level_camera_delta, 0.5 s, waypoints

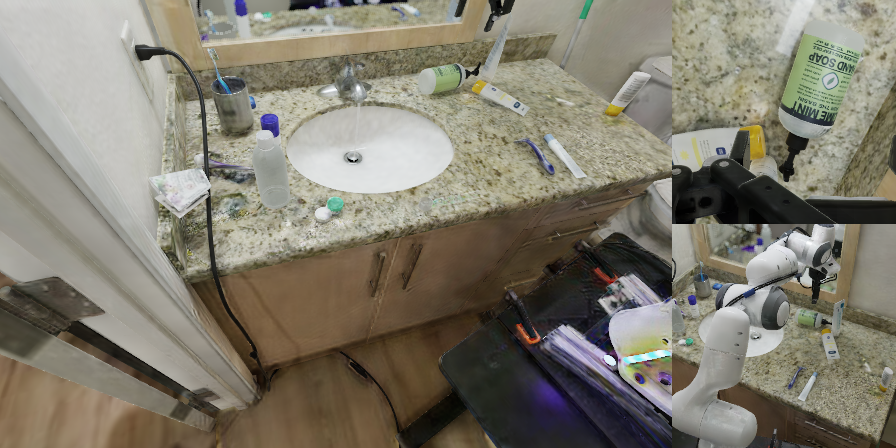R 348 327 890, -6 100 0, -60 -4 80, 88. Camera 509, 2 79 61, 100 -3 0

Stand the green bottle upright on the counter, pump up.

R492508522497519500499
